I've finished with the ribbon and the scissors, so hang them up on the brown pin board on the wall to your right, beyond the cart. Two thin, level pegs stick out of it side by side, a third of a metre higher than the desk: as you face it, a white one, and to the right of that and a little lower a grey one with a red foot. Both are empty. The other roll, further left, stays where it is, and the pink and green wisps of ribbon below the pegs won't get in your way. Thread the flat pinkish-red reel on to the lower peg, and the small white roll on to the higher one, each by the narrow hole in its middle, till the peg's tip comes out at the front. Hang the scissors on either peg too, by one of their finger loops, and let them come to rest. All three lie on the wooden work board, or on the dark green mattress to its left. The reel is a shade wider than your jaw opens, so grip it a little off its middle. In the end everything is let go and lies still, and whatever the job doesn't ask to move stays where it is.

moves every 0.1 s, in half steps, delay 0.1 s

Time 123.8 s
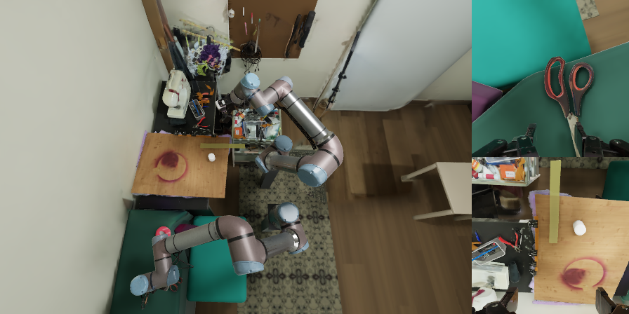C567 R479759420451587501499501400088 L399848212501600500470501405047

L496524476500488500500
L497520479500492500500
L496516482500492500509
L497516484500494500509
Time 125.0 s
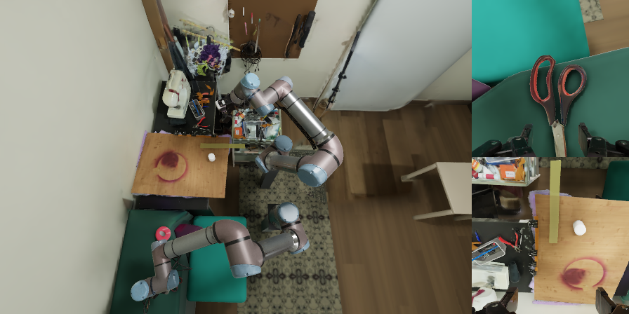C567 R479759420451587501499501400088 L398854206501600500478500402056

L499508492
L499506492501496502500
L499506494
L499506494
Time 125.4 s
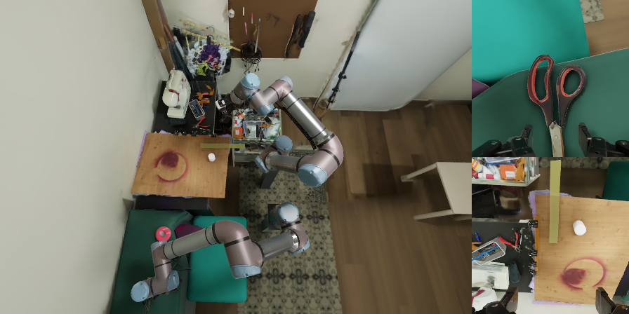C567 R479759420451587501499501400088 L398855206500600500480500402056

L499506494
L499508494
L499508494500496500500
L499506494
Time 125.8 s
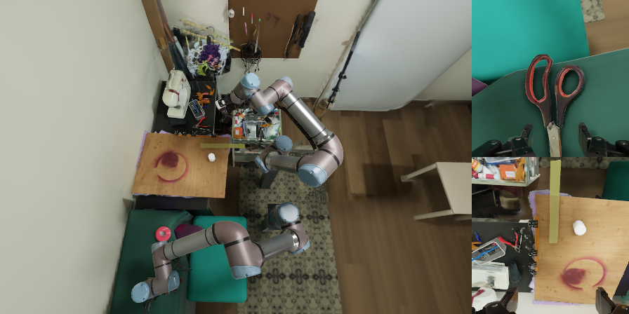C567 R479759420451587501499501400088 L398856205500600500480500402056

L499506494
L499506494
L499504494
L500504496
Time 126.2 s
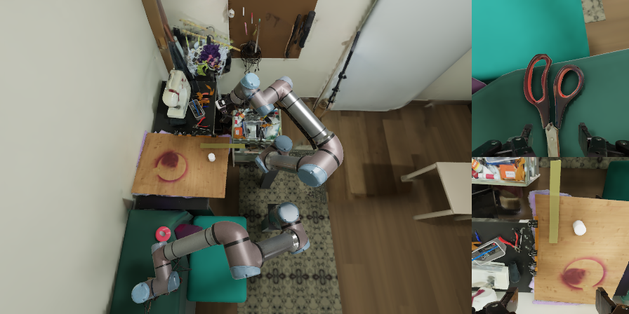C567 R479759420451587501499501400088 L398857204500600500482500402056

hold
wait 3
L500502500500498500494
L501502502500498500494
L503504501500500500494
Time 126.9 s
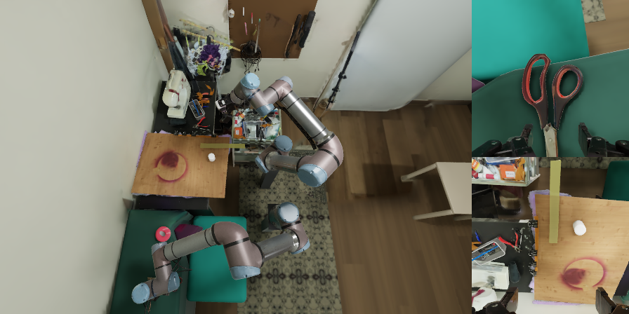C567 R479759420451587501499501400088 L398857204500600500482500402056

L503506503
L504508505
L504506505
L504506505
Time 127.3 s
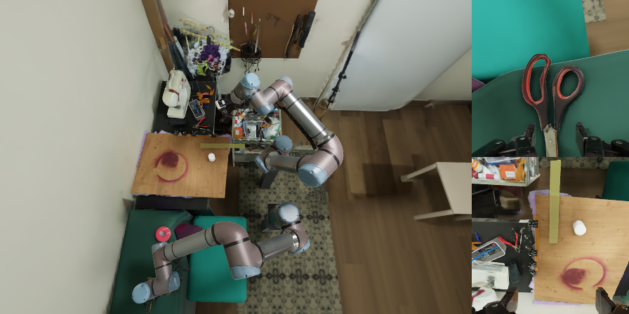C567 R479759420451587501499501400088 L398858204500600500482500402050

L504506505
L504504505
L504504505
L504502505
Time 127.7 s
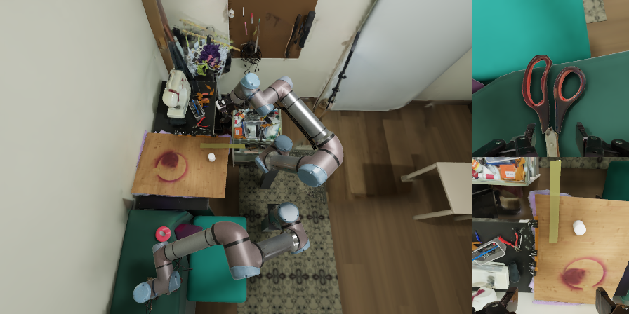C567 R479759420451587501499501400088 L399859204500600500482500402050

L502500505
L502500504
L499500503
L499502503
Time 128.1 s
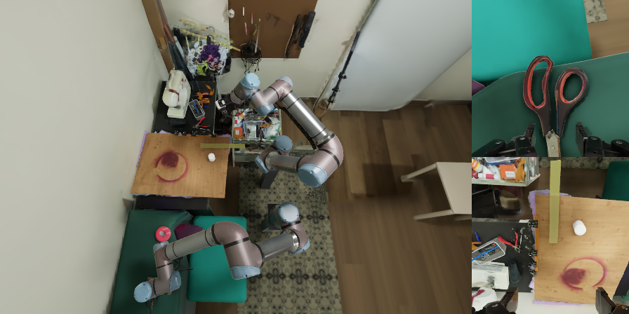C567 R479759420451587501499501400088 L400860205500600500482500402050

L499502503
L501504502
L501506502
L501508502
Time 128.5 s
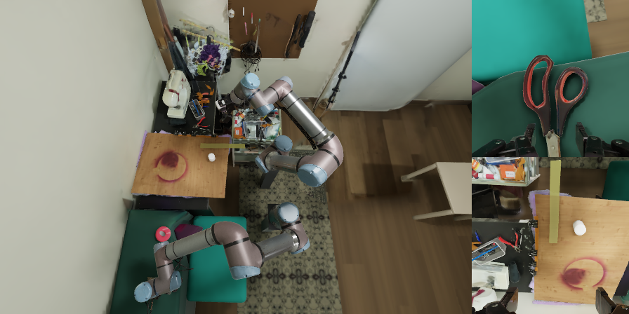C567 R479759420451587501499501400088 L399860205500600500482500402050

L501508502
L501510502
L501510502
L501510502
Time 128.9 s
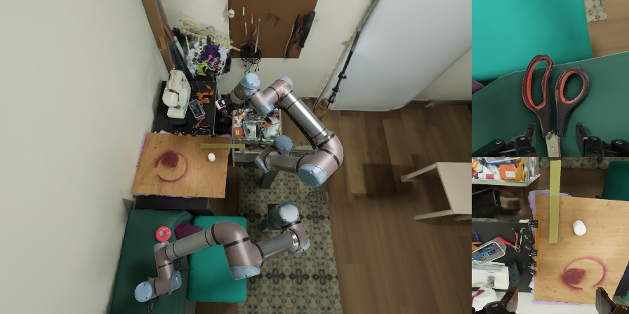C567 R479759420451587501499501400088 L399861205500600500482500402050

L501510502
L501510502
L501510502
L501510502
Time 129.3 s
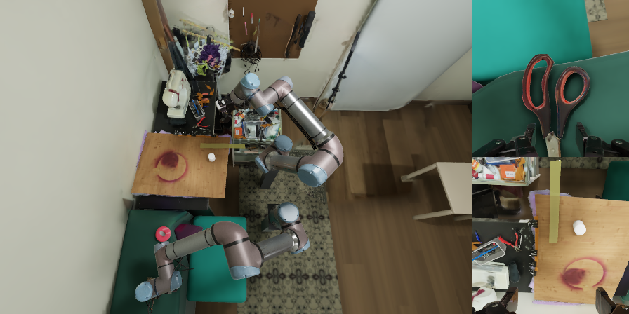C567 R479759420451587501499501400088 L399862205500600500482500402050

L501510502
L501510502
L501510502
L501510502
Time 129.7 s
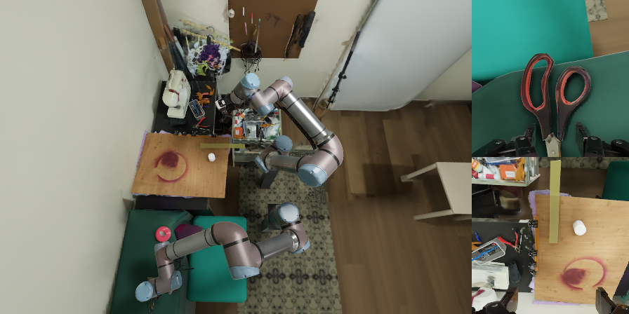C567 R479759420451587501499501400088 L399863205500600500482500402050

L501508502
L501508502
L501508502
L501508502
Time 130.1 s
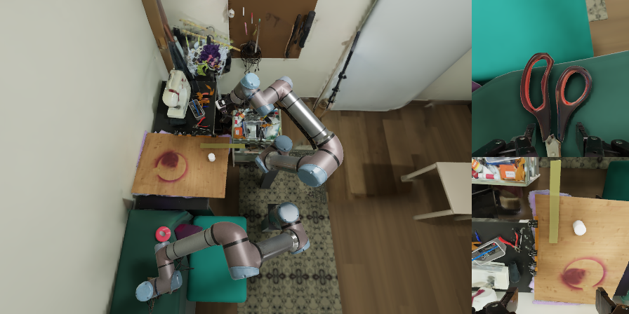C567 R479759420451587501499501400088 L399864205500600500482500402050

L501508502
L501508502
L501506502
L501508502
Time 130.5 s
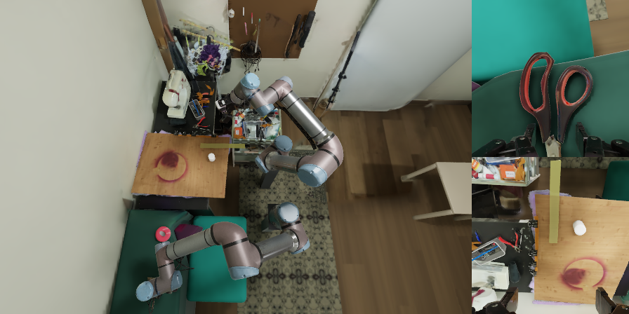C567 R479759420451587501499501400088 L399865205500600500482500402050

L501508502
L501506502
L501508502
L500500500
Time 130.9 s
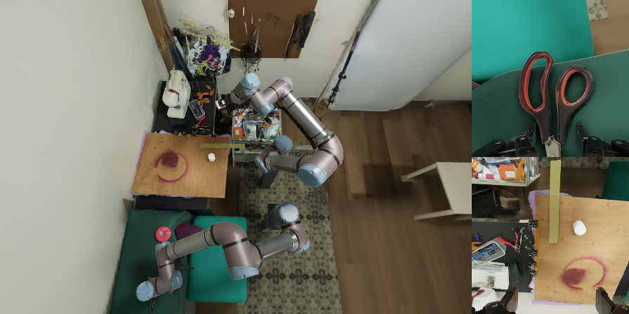C567 R479759420451587501499501400088 L399865204500600500482500402050

hold
L500498500
L501496502
L501494502
L501494502
L502494504
L502492505
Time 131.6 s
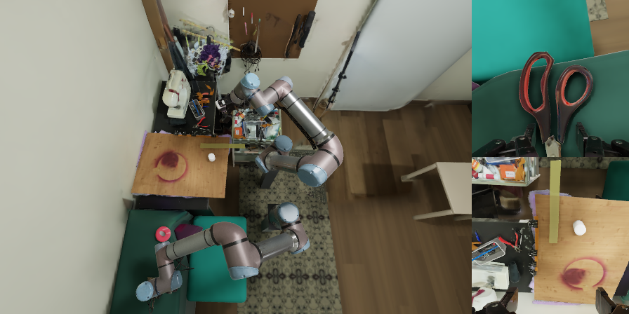C567 R479759420451587501499501400088 L399865205500600500482500402050

L501492506500502500460
L501492506500502500460
L500492504500502500460
L500494504
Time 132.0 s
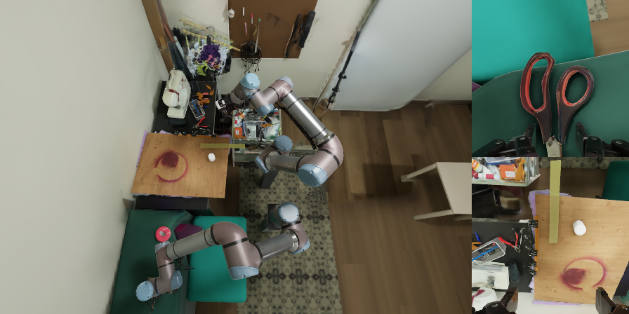C567 R479759420451587501499501400088 L399865205500600500482500402038

L502496504500500500462
L501496502500500500463
L501496502500500500463
hold
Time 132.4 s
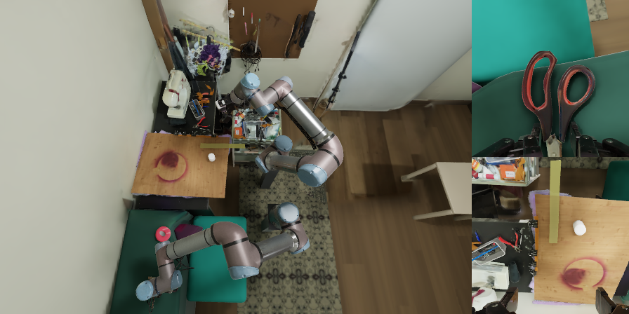C567 R479759420451587501499501400088 L400864205500600500482500402036

hold
hold
hold
L499500498500500500466
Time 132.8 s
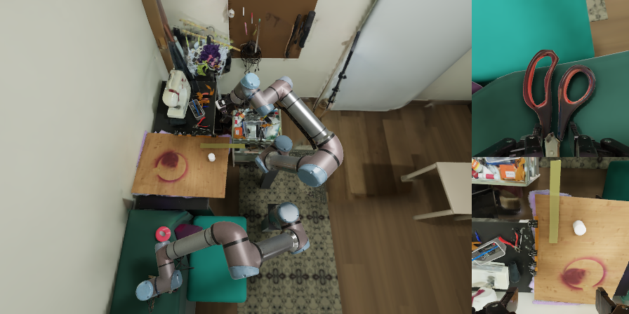C567 R479759420451587501499501400088 L400864205500600500482500402033

L499500498500500500467
L499500498500500500467
hold
L497500499500500500514
L500502500500500500509
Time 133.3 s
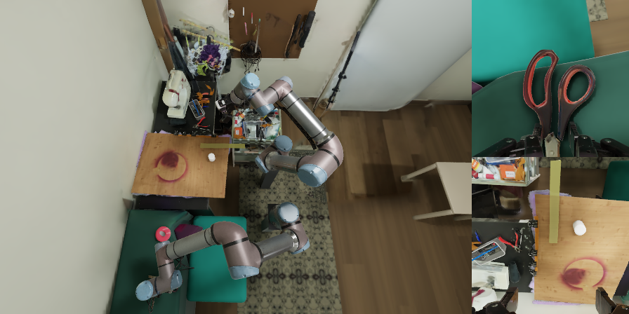C567 R479759420451587501499501400088 L399864205500600500482500402033

L500502500500500500509
L500504500500500500509
L500504500500500500505
hold
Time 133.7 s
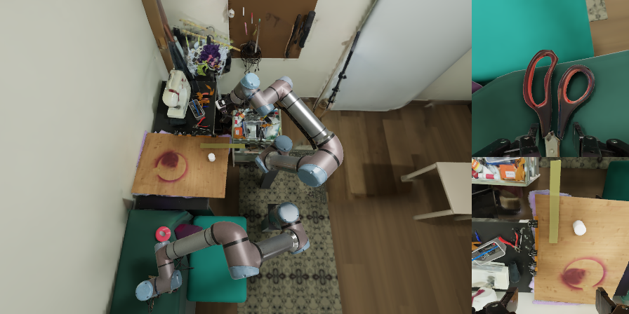C567 R479759420451587501499501400088 L399864205500600500482500402042

hold
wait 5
L503500501500502500500
L504500500500504500500
L505502502500508500500
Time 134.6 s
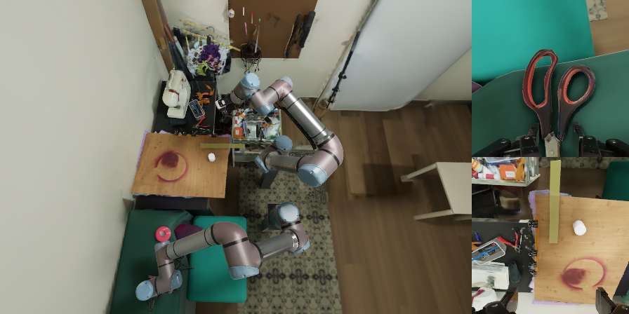C567 R479759420451587501499501400088 L400864205500600500481500402042

L507500501500510500500
L505500502500510500500
L507500501500510500500
L505500502500508500500
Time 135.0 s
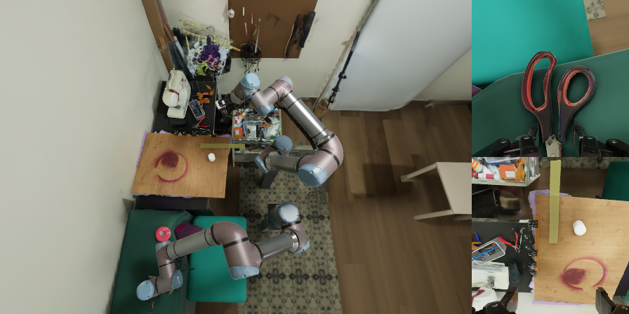C567 R479759420451587501499501400088 L400865205500600500478500403042

L504500500
hold
hold
hold
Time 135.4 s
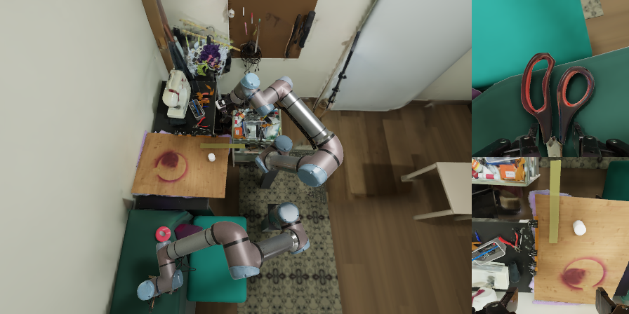C567 R479759420451587501499501400088 L400865205500600500475500403042

L503500501500500500460
L503500501500500500460
L503500501500500500460
hold
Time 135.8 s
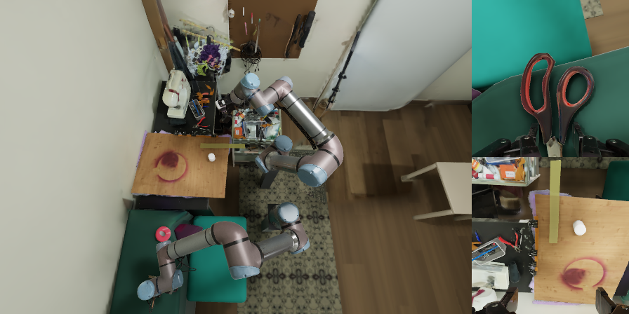C567 R479759420451587501499501400088 L400865205499600500475500403038

L502494499500500500462
L500496500500500500462
L500496500500500500463
L500496500
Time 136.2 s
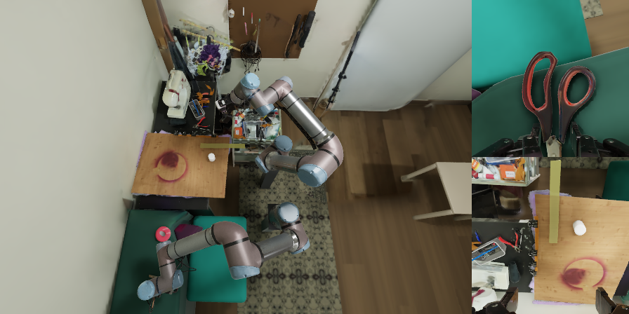C567 R479759420451587501499501400088 L401865205500600500475500403037

L500496500
L500496500
L500496500
L500496500
L500496500
L500496500
L500496500
L500496500
L500496500
L500496500
L500496500
L500476500
L499458498
L500426511500504500490
L499398522500508500490
L505384555500516500490
L511380583500524500490
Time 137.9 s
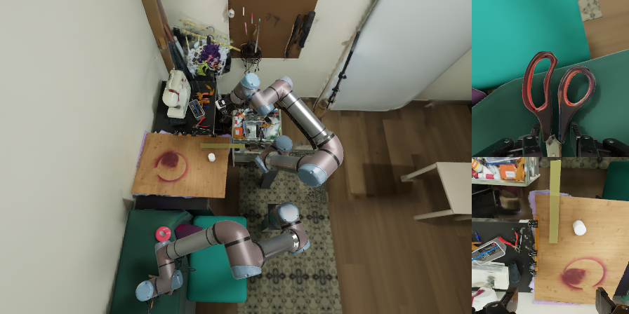C567 R479759420451587501499501400088 L401857207500600500473500404037

L515380605500532500490
L521386620500536500490
L523386628500538500490
L524388632500538500490
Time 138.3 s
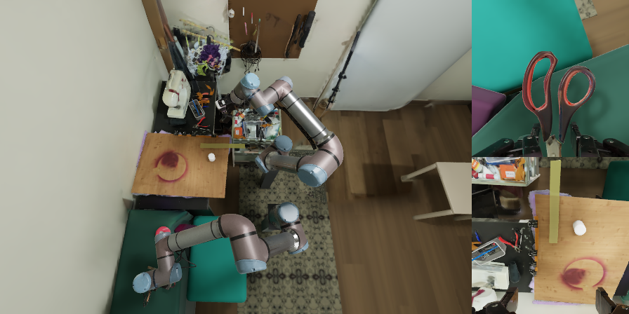C567 R479759420451587501499501400088 L403843219501600500461500408037

L524390630500538500490
L525392627501536502490
L519418597501528502490
L513442567501518502490
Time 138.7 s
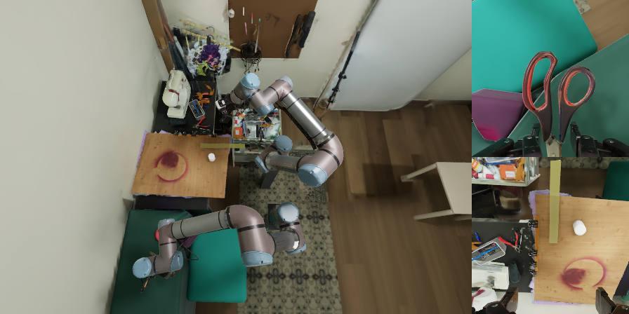C567 R479759420451587501499501400088 L406831234500600500447501415037

L508466538500510500490
L505480520
L502488510
L500492504
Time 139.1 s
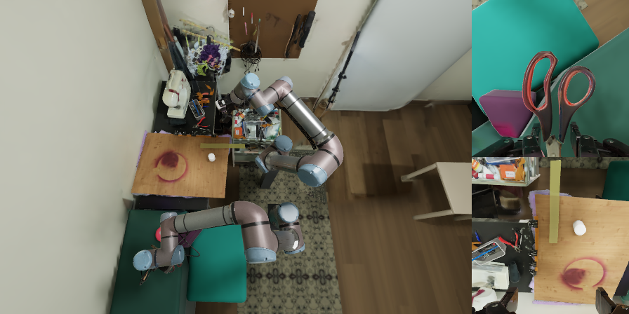C567 R479759420451587501499501400088 L407827239501600501444501417037

L499494503
L498496501
L497496499
hold
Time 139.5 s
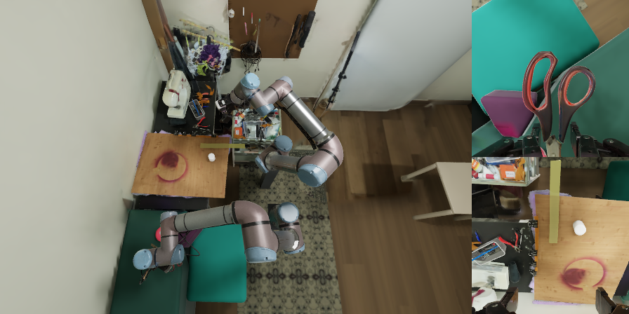C567 R479759420451587501499501400088 L407827239501600500444501417037

hold
hold
hold
hold
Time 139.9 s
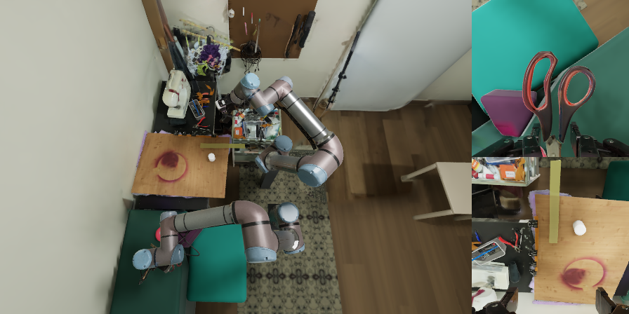C567 R479759420451587501499501400088 L407826239500600500444500417037

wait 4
L496506520500506500490
L484518575500518500490
L470534656500536500490
L463552754500558500490
L471544726500550500490
L479554795500566500490
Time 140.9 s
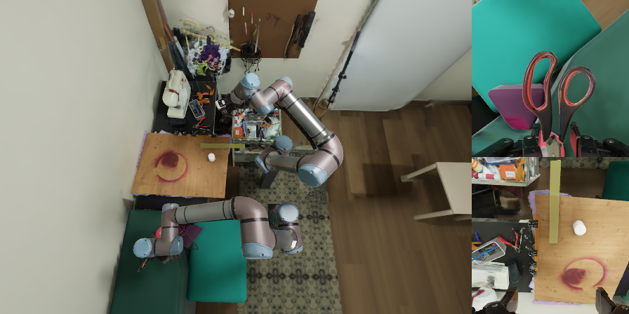C567 R479759420451587501499501400088 L403831259500600500431500427037

L490540726500550500490
L509552797500568500490
L512540730500552500490
L539554801500570500490
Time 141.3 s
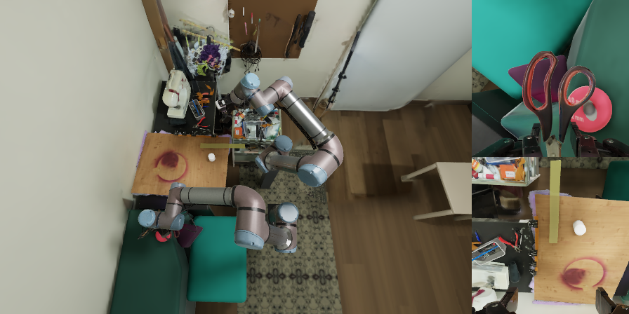C567 R479759420451587501499501400088 L401837290501600500416501446037

L537540733501554502490
L568552796501570502490
L558540726501554502490
L593550774500568500490
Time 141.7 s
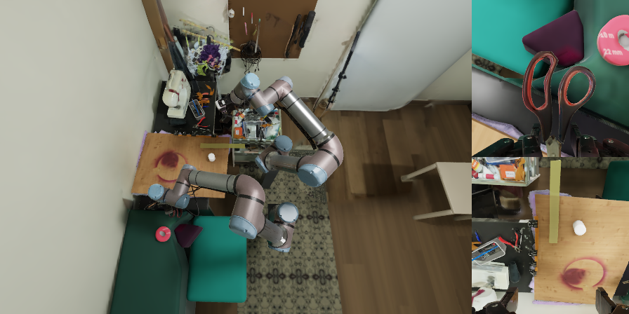C567 R479759420451587501499501400088 L407843322500600500405500469037

L576536707500552500490
L606544740500562500490
L585532679500546500490
L606536696500552500490
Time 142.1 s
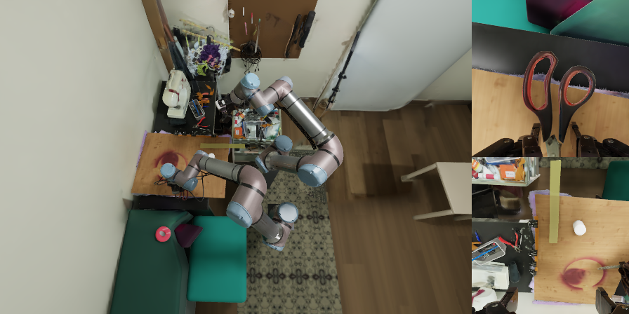C567 R479759420451587501499501400088 L417848349500600500400500492037

L612536684500552500490
L601530656500546500490
L577522612500534500490
L548512568500520500490
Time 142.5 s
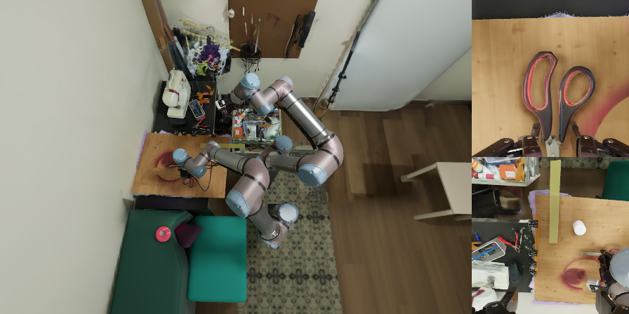C567 R479759420451587501499501400088 L429852369501600500401501512037

L527504536500510500490
L515500518
L507498510
L504498505
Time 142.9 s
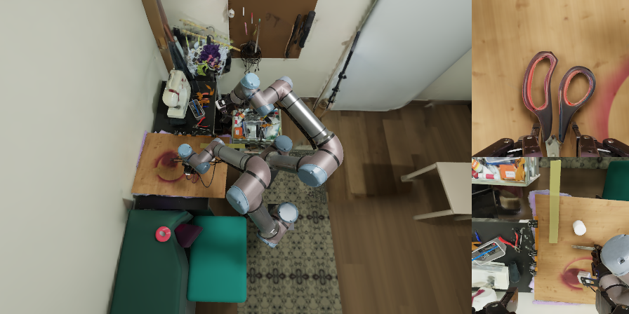C567 R479759420451587501499501400088 L432853374501600500401501516037

L502498504
hold
hold
hold
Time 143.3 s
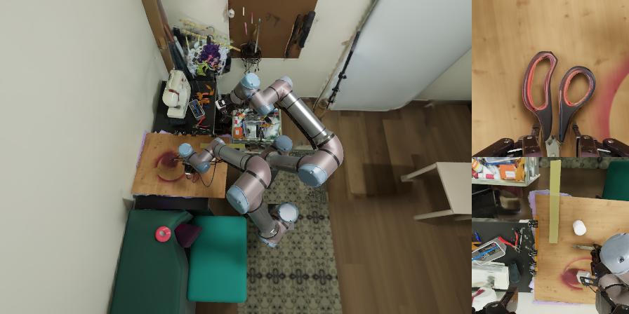C567 R479759420451587501499501400088 L432853374501600500401501516037

hold
L499508498
L499516498
L499518498
L501522497
L501518497500500500520
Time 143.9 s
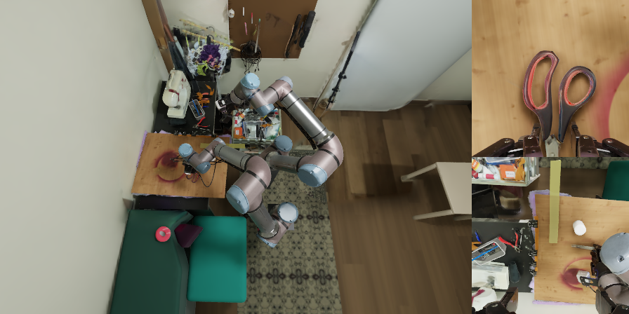C567 R479759420451587501499501400088 L432854374500600500401500516036

L501514497500500500520
L501510497500500500520
L501508497500500500520
L499506498500500500514
